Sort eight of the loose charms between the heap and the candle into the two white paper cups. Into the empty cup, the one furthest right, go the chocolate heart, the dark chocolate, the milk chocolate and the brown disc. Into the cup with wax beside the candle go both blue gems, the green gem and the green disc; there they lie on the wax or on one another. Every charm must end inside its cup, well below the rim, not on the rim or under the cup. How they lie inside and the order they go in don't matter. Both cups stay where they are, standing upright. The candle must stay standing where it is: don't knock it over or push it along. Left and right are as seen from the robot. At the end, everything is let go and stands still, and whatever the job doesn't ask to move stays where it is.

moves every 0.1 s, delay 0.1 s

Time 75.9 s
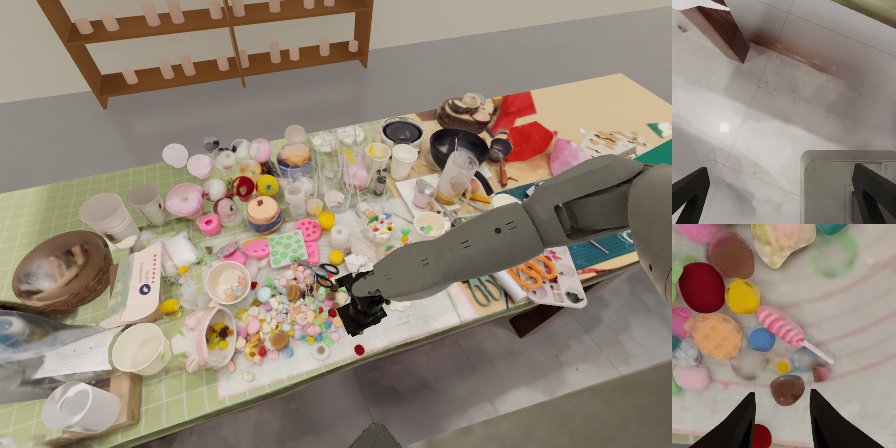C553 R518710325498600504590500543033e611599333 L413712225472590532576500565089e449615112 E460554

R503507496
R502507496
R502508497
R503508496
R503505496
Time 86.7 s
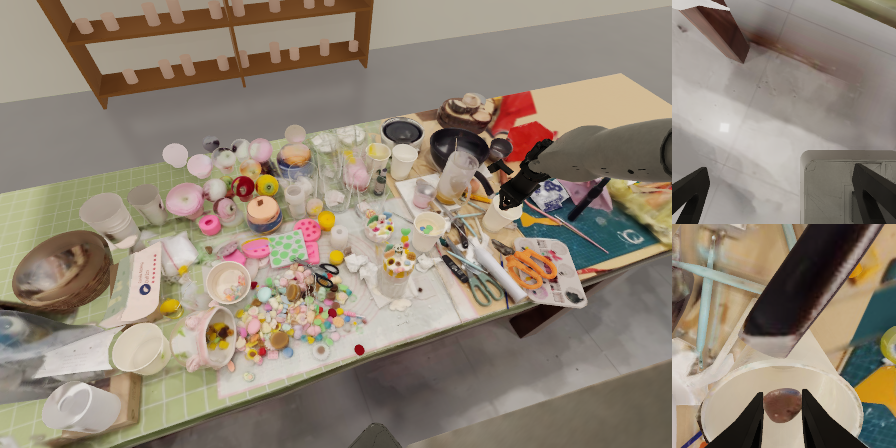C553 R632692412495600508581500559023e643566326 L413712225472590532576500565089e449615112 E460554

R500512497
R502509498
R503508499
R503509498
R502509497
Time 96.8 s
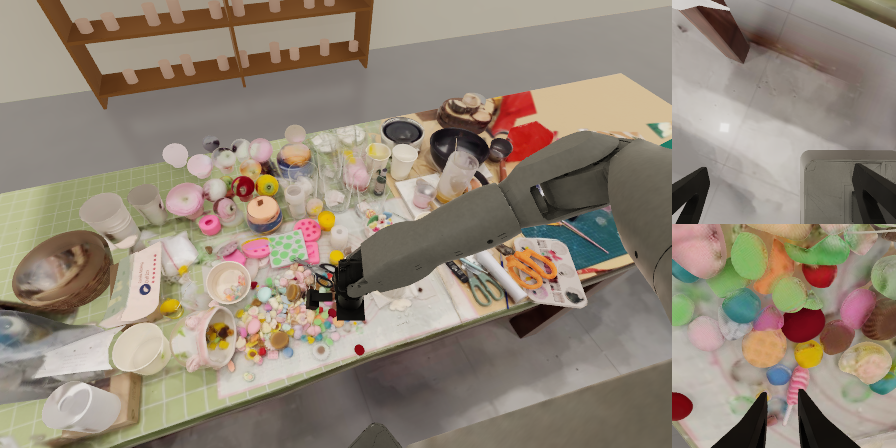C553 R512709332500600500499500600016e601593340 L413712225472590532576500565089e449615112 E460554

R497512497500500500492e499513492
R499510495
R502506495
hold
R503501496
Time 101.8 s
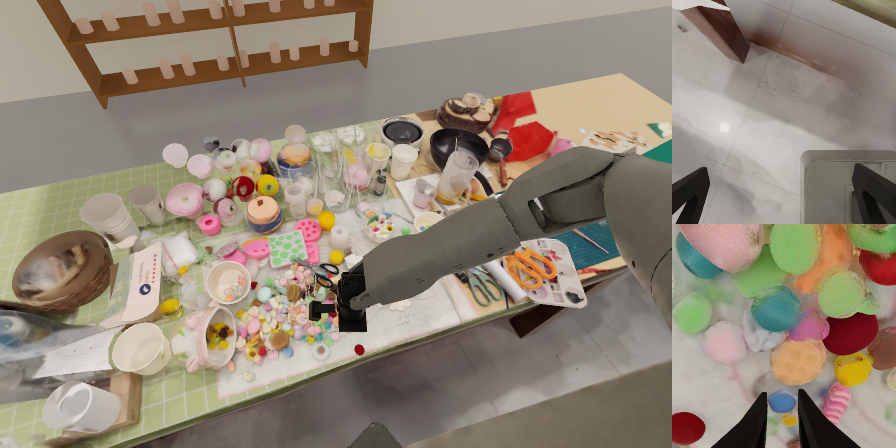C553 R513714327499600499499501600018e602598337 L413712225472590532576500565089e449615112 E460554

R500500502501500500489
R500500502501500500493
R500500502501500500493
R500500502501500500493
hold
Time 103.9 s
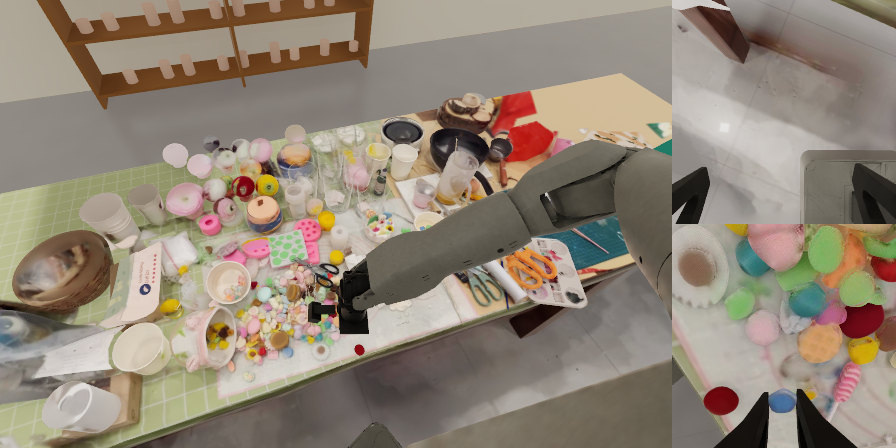C553 R513705323495600498498502600017e607593338 L413712225472590532576500565089e449615112 E460554

R515437524503504513490
R518438523502503512490
R520436523502503510490e550456486
R522434528502503508490e547456484
R525435530502502507490e545455482
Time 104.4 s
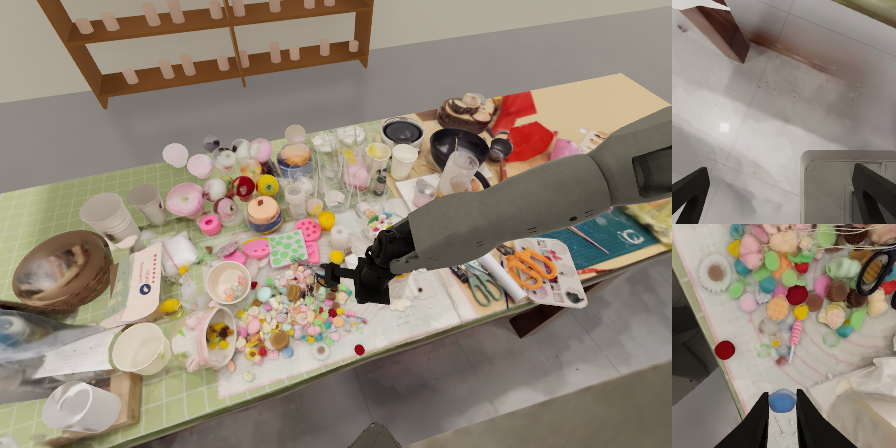C553 R517678332476597500502501600017e627576336 L413712225472590532576500565089e449615112 E460554

R530447529502502503490e539458482
R530455531502502502490e533463482
R526465532503503501490
R524474531502503501490
R524482528
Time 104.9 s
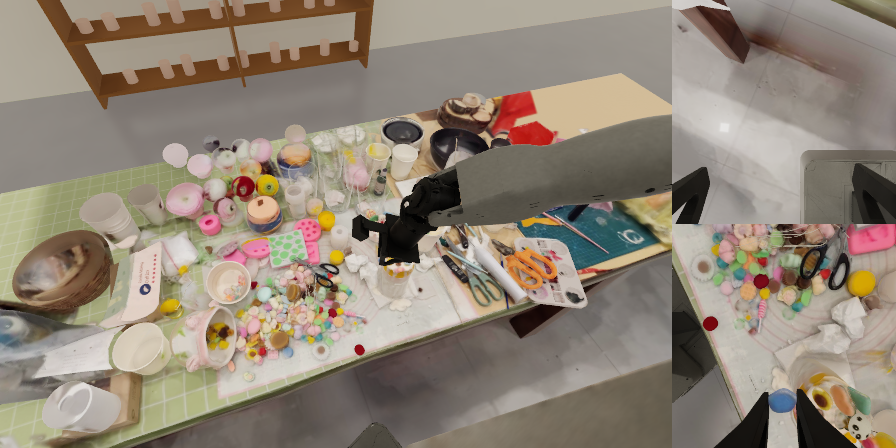C553 R529657344470595501504500600017e642560329 L413712225472590532576500565089e449615112 E460554

R526485530501502499490
R528488533502503498490
R527489533502503499490
R526493532502503499490
R528495532502503498490
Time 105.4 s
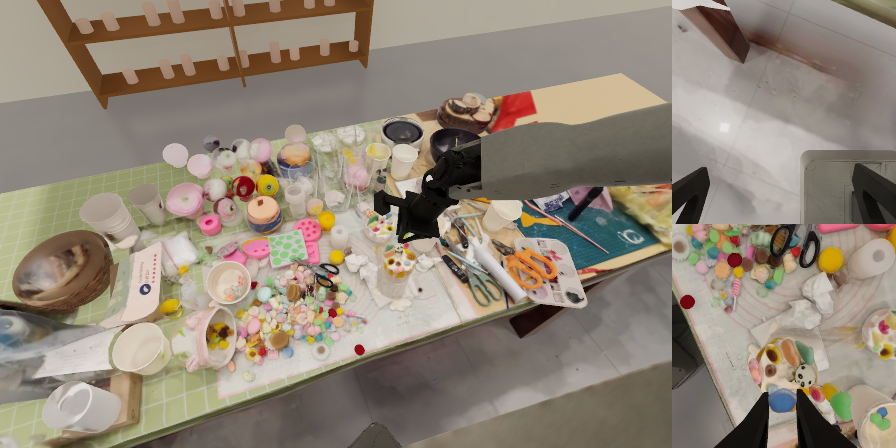C553 R540654356470596501505501600017e648554324 L413712225472590532576500565089e449615112 E460554

R527497531501503498490
R526498531501503498490
R526501531501503497490
R526504530501503496490
R525508528501503496490
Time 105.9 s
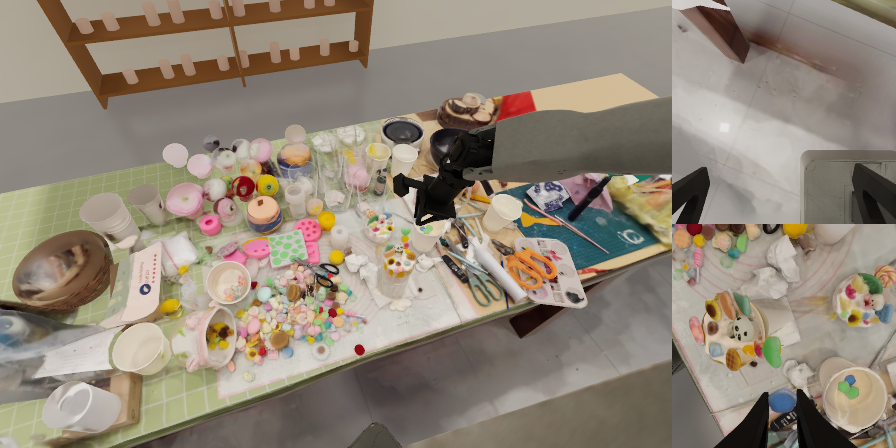C553 R552655370474597502509500600017e650552322 L413712225472590532576500565089e449615112 E460554

R523511527500503496490
R521517523500503495490
R519520521500502494490
R517525517499502493490
R515527515498502493490
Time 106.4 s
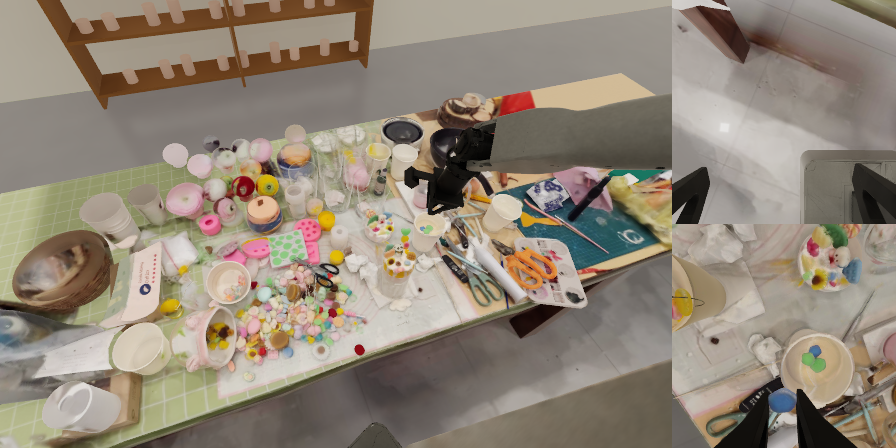C553 R563663382482598504512499599017e647554324 L413712225472590532576500565089e449615112 E460554

R514528515499502493490
R514527514499502493490
R513529513499502493490
R511529511499502494490
R505518506499502497490
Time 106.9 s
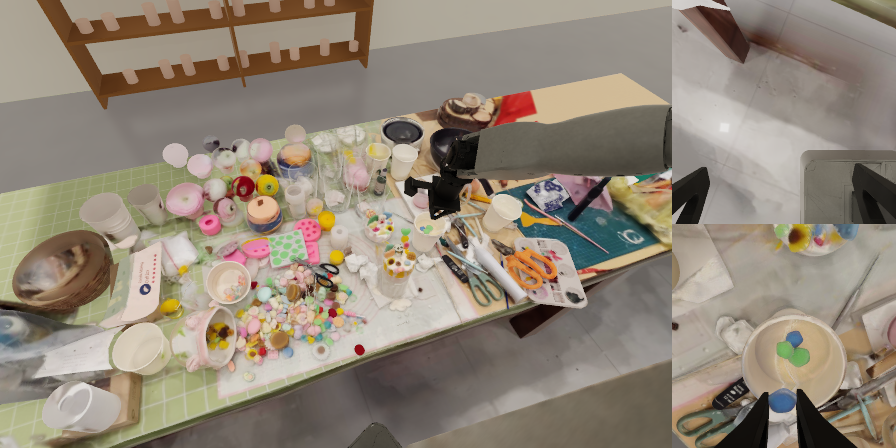C553 R570678390493600502515499599017e641562329 L413712225472590532576500565089e449615112 E460554

R502515503
R502515503501501499490
R504516504e495512500
R501514499e496511500
R502514497
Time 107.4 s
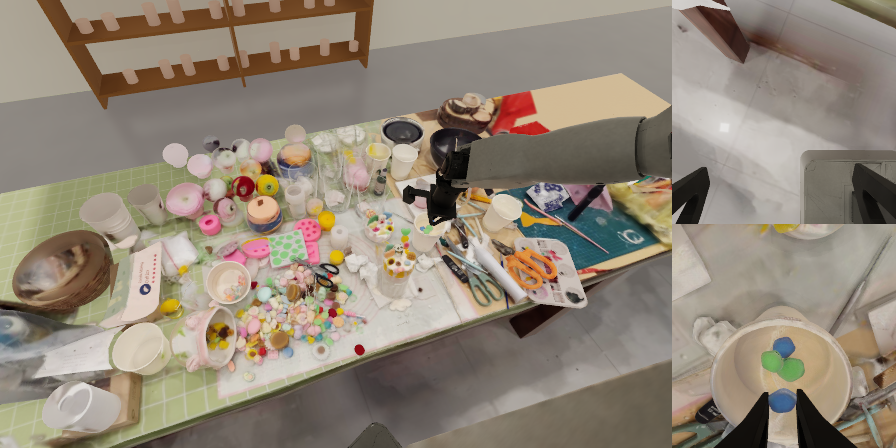C553 R571687392495600503516498599017e637567331 L413712225472590532576500565089e449615112 E460554

R504513497
R504509499
R502505502
R500504503
R500504502
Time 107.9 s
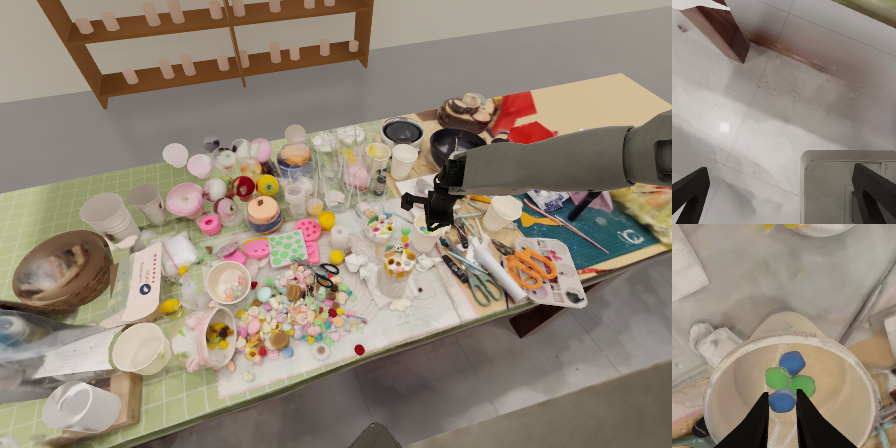C553 R572692391495600502516499599017e636570331 L413712225472590532576500565089e449615112 E460554

R501504501
hold
R501499501
R501497502
R501497502
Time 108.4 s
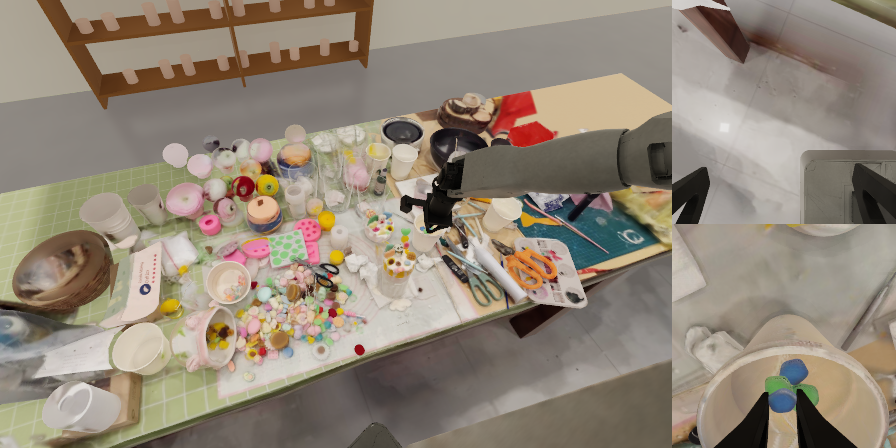C553 R571694390495600502515499599017e635571332 L413712225472590532576500565089e449615112 E460554

R501497502
R501497502
R501497502
R500497502
R500498501
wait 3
R500499501500500500514
R500499501500500500513
R500499500500500500510
hold
hold
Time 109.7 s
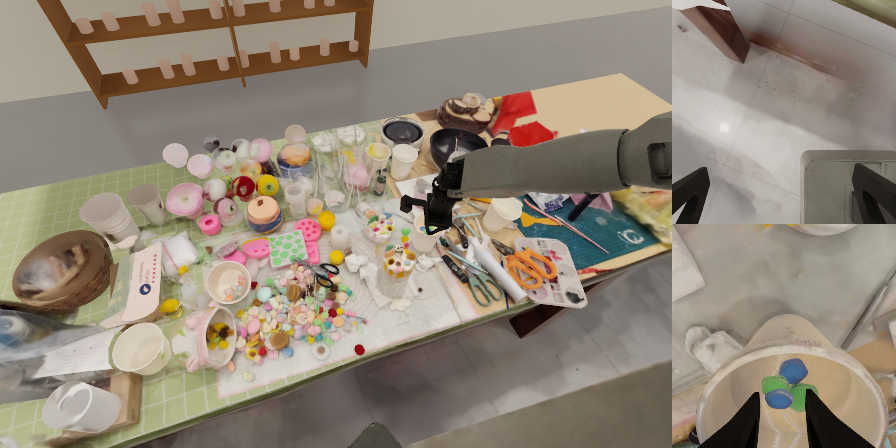C553 R571694390495600502516499599028e635571332 L413712225472590532576500565089e449615112 E460554

hold
R500487500
R500475500
R496458498500498501500
R492447499501497502500
R484453495501495504500
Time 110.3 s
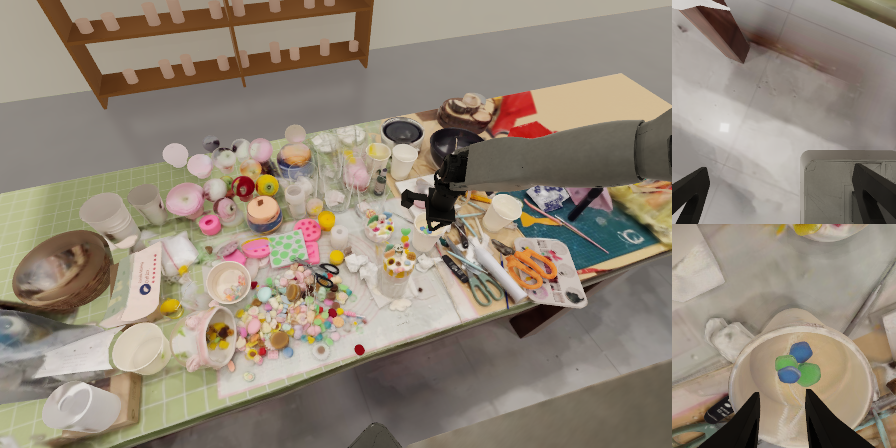C553 R570684389495600501514500599028e638567331 L413712225472590532576500565089e449615112 E460554

R480465491501494505500
R478475487500493505500
R476478483499493505500
R477476486500493506500
R477474488500493506500
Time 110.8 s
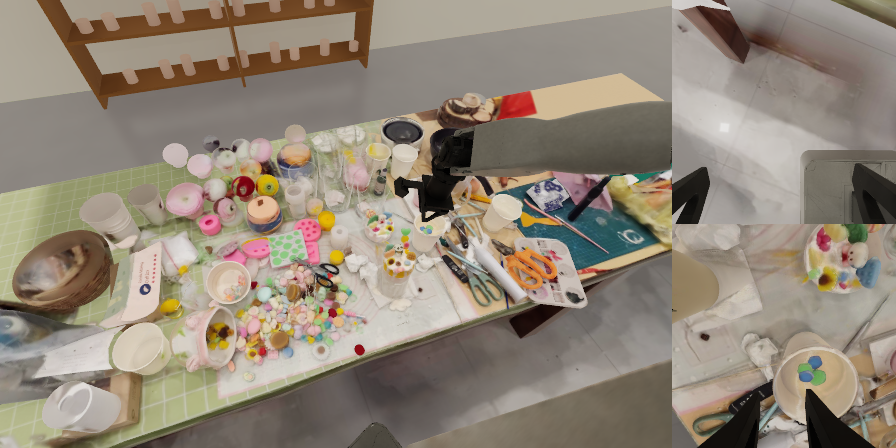C553 R559669383487599499504501600028e642560329 L413712225472590532576500565089e449615112 E460554

R478475489501493505500
R476477487501492505500
R474479484500491505500
R474481485500491505500
R472483485500490505500
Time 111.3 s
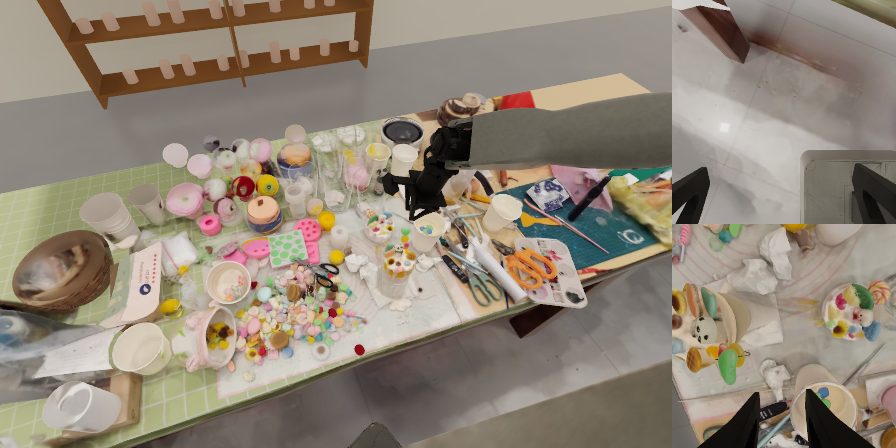C553 R547658376479598497490501600028e643558328 L413712225472590532576500565089e449615112 E460554

R471485484500489504500
R470489483499489504500
R466491481499488504500
R466496480500487503500
R466499481500487502500
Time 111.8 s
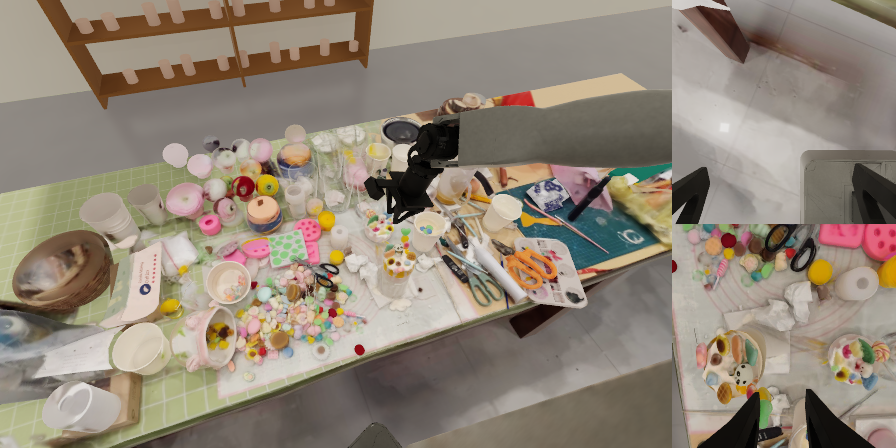C553 R535653368474596492472500596028e640560331 L413712225472590532576500565089e449615112 E460554

R467505481500487501500
R467510481500487500500
R470516482501488499500
R472522482501489498500e477526509
R476525484502490497500e477527508
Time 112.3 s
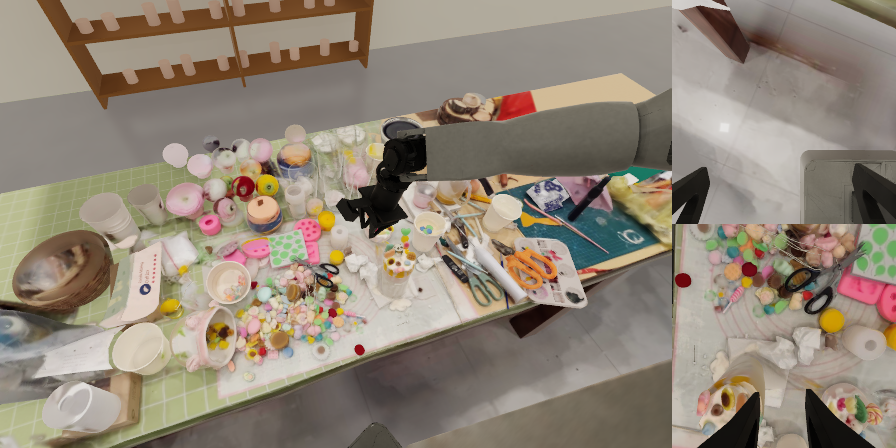C553 R520657360477597489452499588028e630568336 L413712225472590532576500565089e449615112 E460554

R479531483502491496500
R482536480501492495500
R483534482501493495500
R483531489502493496500
R484531490503494496500
